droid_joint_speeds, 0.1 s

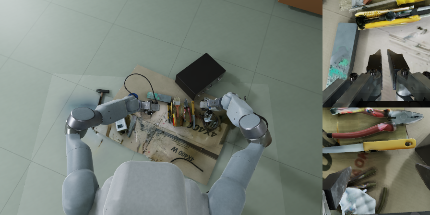R joints 8 58 -102 42 45 20 -34, 569 -274 84, 17 39 -91, 98 4 20, 87. L joints -1 -68 85 -55 -40 0 20, 557 5 80, 24 -52 -82, -96 -2 -27, 9. Camera 55 -20 1461, 35 1 -94, 5 -100 1

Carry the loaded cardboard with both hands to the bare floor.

[-0.19, 0.16, 0.03, -0.27, 0.04, 0.06, 0.02, 0.14, 0.13, -0.24, -0.01, 0.32, -0.02, -0.05, 0.00, 0.92]
